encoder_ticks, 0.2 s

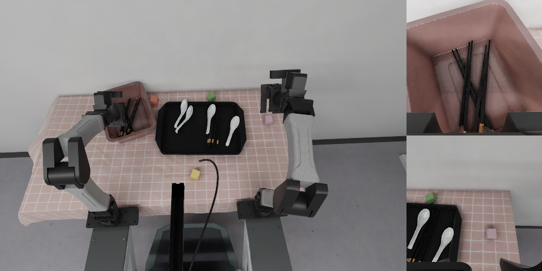R joints -11 74 77 -46 -8 -8, 333 -342 261, 74 0 -67, 1 -100 1, 73. L joints 0 98 62 -15 1 2, 408 293 79, 63 -3 -78, -4 -100 0, 27. Camera -171 -49 979, 48 -3 -88, -6 -100 0
1923,2887,2918,1528,1956,1959,73,2044,3159,2748,1879,2063,2068,27

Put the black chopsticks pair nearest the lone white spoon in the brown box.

1919,2899,2930,1522,1950,1949,73,2035,3120,2769,1849,2059,2063,26
